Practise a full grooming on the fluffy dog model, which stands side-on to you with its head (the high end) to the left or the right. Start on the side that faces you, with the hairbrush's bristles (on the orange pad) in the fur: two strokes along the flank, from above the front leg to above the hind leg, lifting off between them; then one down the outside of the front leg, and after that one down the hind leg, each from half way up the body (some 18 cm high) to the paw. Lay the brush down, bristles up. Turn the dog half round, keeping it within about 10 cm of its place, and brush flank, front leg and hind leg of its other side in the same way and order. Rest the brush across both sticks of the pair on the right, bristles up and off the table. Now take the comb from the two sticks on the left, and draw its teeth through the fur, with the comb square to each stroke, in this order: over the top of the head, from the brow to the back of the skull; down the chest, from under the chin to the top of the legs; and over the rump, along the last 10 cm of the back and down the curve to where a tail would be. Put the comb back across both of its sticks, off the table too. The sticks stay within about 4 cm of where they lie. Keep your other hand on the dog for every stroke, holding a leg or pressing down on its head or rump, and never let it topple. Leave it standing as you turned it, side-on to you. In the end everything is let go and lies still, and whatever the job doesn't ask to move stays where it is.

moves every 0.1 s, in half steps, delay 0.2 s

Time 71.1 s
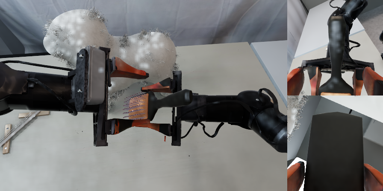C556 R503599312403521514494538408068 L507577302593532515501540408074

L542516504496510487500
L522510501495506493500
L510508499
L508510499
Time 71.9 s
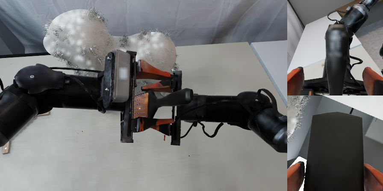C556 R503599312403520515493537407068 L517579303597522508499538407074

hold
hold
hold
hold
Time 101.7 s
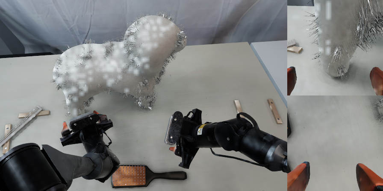C556 R529648310462589525526484595055 L453658335450538578586514549094

R493548408473466488500
R500532441481482491500
R505522464487492494500
R507516477491498495500
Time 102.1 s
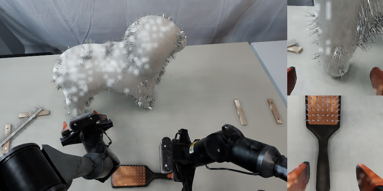C556 R525655294463593505502495600055 L453658335450538578586514549094

R509516481491498495500
R509516483491500495500
R508516485493500495500
R508512487494500497500
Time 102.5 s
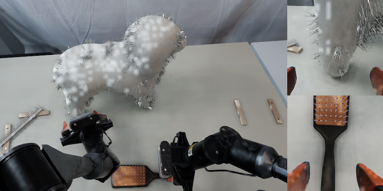C556 R525656292464593503500497600055 L453658335450538578586514549094

R503508490
R501504496
hold
hold
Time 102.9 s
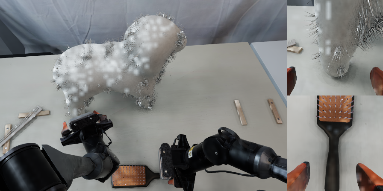C556 R526657291465594501500499600055 L453658335450538578586514549094

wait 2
R498522500
R496544501
R494556501
R489556508
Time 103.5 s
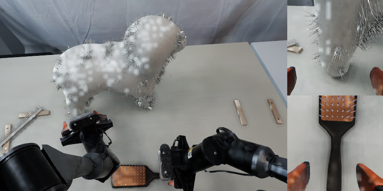C556 R526659290466594499499501600055 L453658335450538578586514549094

R489546508
R493538509
R495530507
R497526506
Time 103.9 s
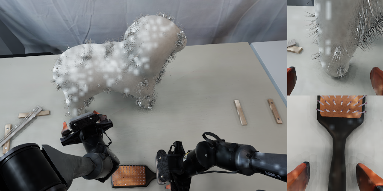C556 R525668290466594498499502600055 L453658335450538578586514549094

R497516506
R499508506
R499502506
R501502504
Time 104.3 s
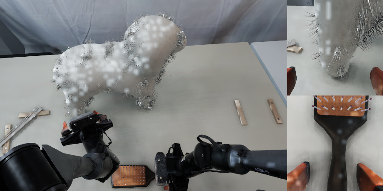C556 R525672290465594498499501600055 L453658335450538578586514549094

R501502504502500500460
R501502504502500500460
R501500504500500500460
R502500502500502498478
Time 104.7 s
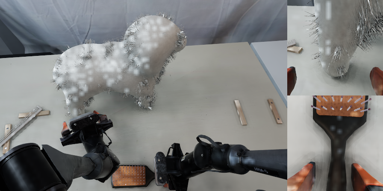C556 R524672290465594499499501600032 L453658335450538578586514549094

R500500500500502498478
R500500502500502500478
hold
hold
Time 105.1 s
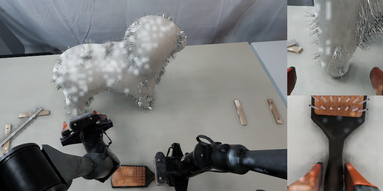C556 R524672290465594499499501600022 L453658335450538578586514549094

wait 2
R501478504502498498490
R505458507506498499490
R511410508508492497490
R516370504510486499490
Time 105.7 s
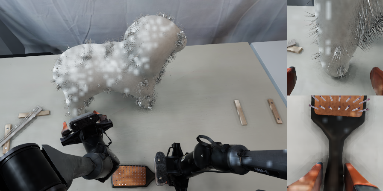C556 R525671290466594500499500600022 L453658335450538578586514549094

R523420495486524496490
R530486486460566494490
R510520489447598500490
R488518496446608508490
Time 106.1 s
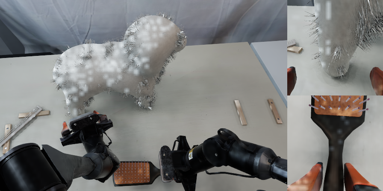C556 R528658290468595499501502600022 L453658335450538578586514549094

R467476507453602519490 L510498501498504484505
R455438520462592527490 L522498503497508465505
R444418538467586530490 L535492497496510441500
R438410552471584530490 L541486494495508422500
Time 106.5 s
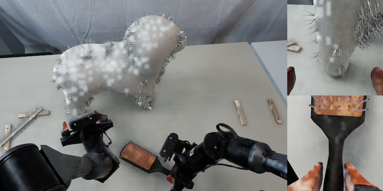C556 R527660289462592492554529579022 L454658335452540578587511548097

R434424549463582529490 L544482488493504412500
R433436541458580528490 L545480482491500408500
R446454522448576523490 L548478479487496407500
R459468506439574519490 L550476475483496407500
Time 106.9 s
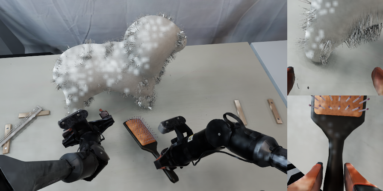C556 R518649295447585498577549540022 L460655333476558578586476545098

R468462499435572519490 L554474474479496408500
R472454500436572521490 L559472472475496409500
R465432519439570528490 L561472470469496411500
R461418535445570532490 L561470468464496412500
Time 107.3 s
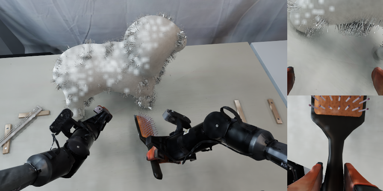C556 R512645296439579495578561487022 L468651329507570571561441552098

R454408550446568537490 L561470468456498415500
R453408556444568538490 L563466469453498418500
R458416551438562535490 L565460471447498420500
R463424543433558533490 L567456469442500423500
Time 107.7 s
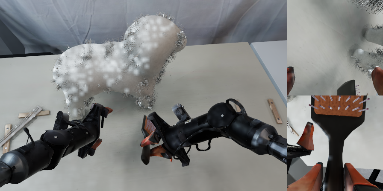C556 R506635302426568499554558439022 L476648324538573557528432568098

R473444534433552527490 L565460469436504428500
R482460530434548521490 L561468466431508433500
R486472524447538515490 L544462462428508441500
R489476521460530512490 L528456458429510447500
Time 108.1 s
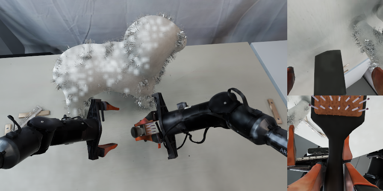C556 R501626309418557504520536409022 L486642320567565535501451587098

R492478513476516511490 L540478475451508463500
R495480509489508508490 L561506497471508476500
R495482505497502506490 L575530511490506488500
R493482503 L583536514499504492500
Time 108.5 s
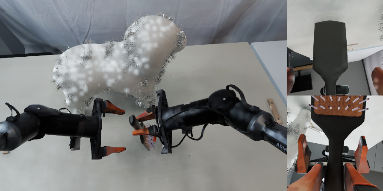C556 R500625312417555505504515401022 L492638315584553513495484599098

R494482501 L573534513
R494482501 L563532513
R496484499 L539518512
R496490499 L521508511
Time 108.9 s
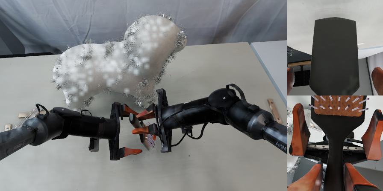C556 R500624312416554506503515401022 L504644316586550509497487599098

R498494500 L507500509
R500496500 L505498509
L503498507
L503500507
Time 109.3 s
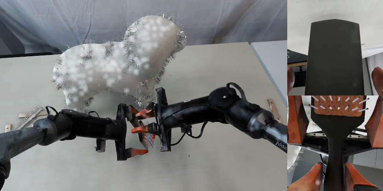C556 R499623312415553505503515401022 L507646316586550510497486599098

L503500505
hold
hold
hold
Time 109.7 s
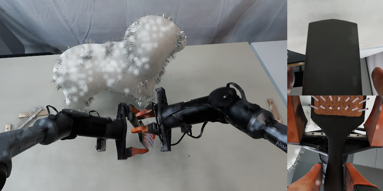C556 R499623312415553505503515401022 L507646317586550510496486599098

hold
hold
L500500498498500500460
L500500498498500500460
L500500500498500500460
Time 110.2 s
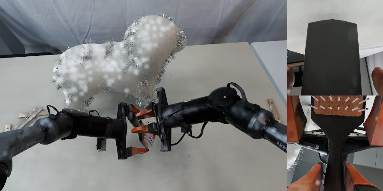C556 R500623312415553505503515401022 L508646317586550510496486599091

L500498500498500500460
L500498500498500500460
L500498500498500500460
R500500498500500500533
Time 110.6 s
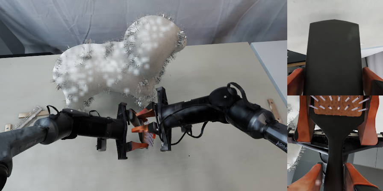C556 R500623313415553506503515401022 L508646317586550510497486599068

R498500498500500500533
R498502498500500500527
R500504500500500500507
hold
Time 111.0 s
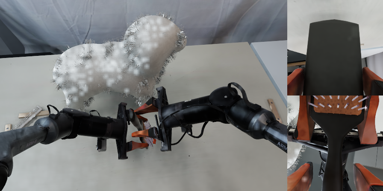C556 R500622313415553506503515401051 L508646317586550510496487599068

hold
R500504498
R525486492495498495500
R553468483489498490500
R587450499499506480505
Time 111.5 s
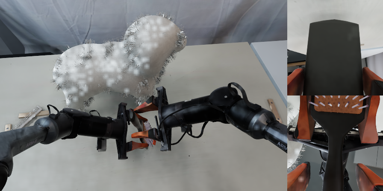C556 R500622312415552506503515401054 L508646317586550510496487599068

R610444520513516469505
R578440550552504473500 L498494502516512504490
R539438568582486478500 L497490506527524508490
R499440564598464482500 L496478501544540517490
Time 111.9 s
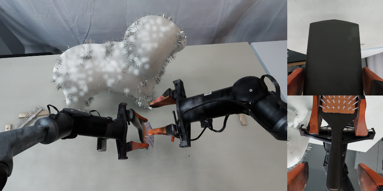C556 R512614313420560510501518402058 L508646317586550509497487599068

R481442558600454482500 L492472499553550522490
R483438548596452480500 L491478477555560528490
R489436547590454477500 L490482456554564532490
R499424546591460475500 L489494450553566536490
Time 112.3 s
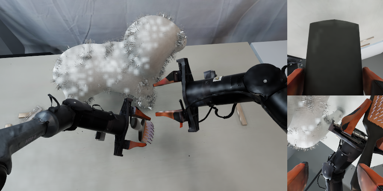C556 R513603321422558524520560423058 L508643317583556502521466592068

R504412545591464473500 L491502450555568536490
R504406543593466471500 L487506478562564535490
R504402543593466471500 L484506502568560532490
R499418550590466467500 L487504520570560530490
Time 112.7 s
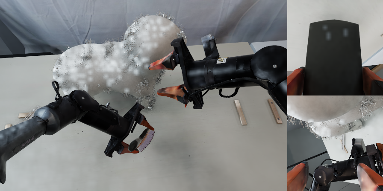C556 R512590327421552533542584467058 L507642310569572491559451564068

R496432558586466464500 L491504533573560527490
R493444564585466460500 L499506536573562525490
R490450567585466456500 L505508533571564525490
R489452573586468454500 L512516528567568524490
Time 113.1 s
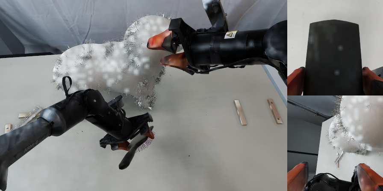C556 R511576334422546542557580518058 L505643309554584495583448520068

R487454577588468454500 L516522527563570523490
R483470592584468452500 L516542527557572526490
R479486606582468449500 L512558528550574530490
R477512600570466448500 L508550531546576533490
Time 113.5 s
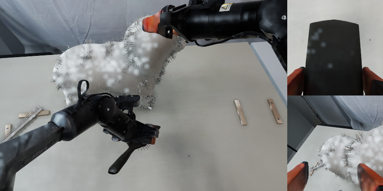C556 R509568346423543547564548560058 L506647311542591505587461470068

R477530588560464448500 L503536533543580535490
R484532554543466458500 L502486531544578533490
R490526529531470466500 L499448522542576532490
R496514512517482478500 L499432522543572535490
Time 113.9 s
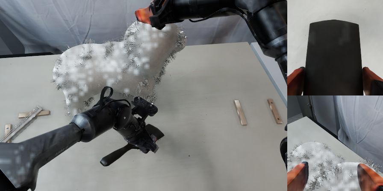C556 R505570360425546547556506583058 L506654314528595510569487429068

R499504508512490488500 L498426526547570537490
R503500508507498495500 L508422540555568536490
R503502508 L517418553562566533490
R503502508 L528414559564566532490
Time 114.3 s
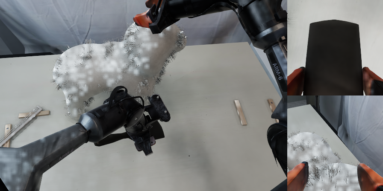C556 R503572362425550543546493589058 L506646317515596522535516408068

R503502508 L536410560566566532490
R503502508 L539416554564564536490
R501500508 L539424550561564539490
R501500506 L534440541556562549490
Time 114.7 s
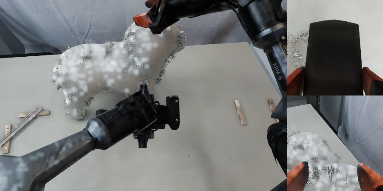C556 R503572362425550543545492589058 L508635325508588547494547412068

R501500504 L529456535550560556490
L524472528542552559490
L517482523536546558490
L514486518529534549490
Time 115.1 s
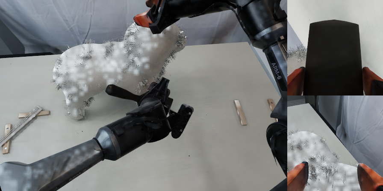C556 R504573363425550544546491588058 L512626331505574567452561437068

L510488514523526540490
L509492509515516524490
L509492505508510511490
L508494503506506503490
